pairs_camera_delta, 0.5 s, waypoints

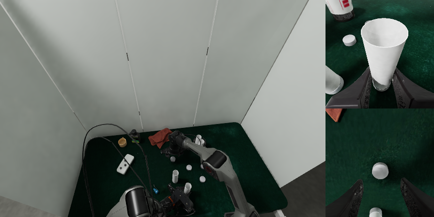R 70 307 975, 0 68 74, 99 -13 11, 60. L 134 466 838, 68 -7 73, 64 54 -55, 31. Camera 975, -3 -70 -71

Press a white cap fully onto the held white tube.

R: position x=-1 y=+33 z=+34 rotation rx=-2.6 ry=+1.5 rz=-1.7 grip=+1 | L: position x=+0 y=+0 z=+0 rotation rx=+0.1 ry=+0.0 rz=+0.0 grip=-31
